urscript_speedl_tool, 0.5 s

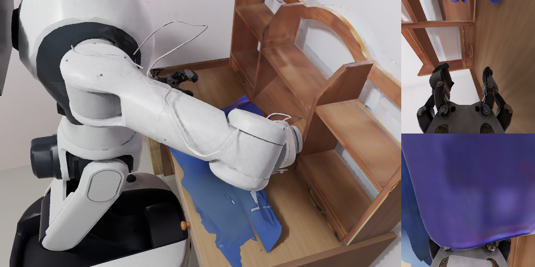R 204 798 665, 1 86 50, 98 -11 17, 40. L -28 740 1001, 94 21 27, -20 98 -6, 72. Camera 833, 0 71 70, 100 0 0

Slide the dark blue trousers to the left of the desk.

speedl(in_tool([0.111, -0.015, 0.061, 0.02, 0.02, -0.02]), a=5) # right
rq_move(170) # right
speedl(in_tool([0.000, -0.001, 0.001, 0.00, 0.00, 0.00]), a=5) # left
rq_move(100) # left
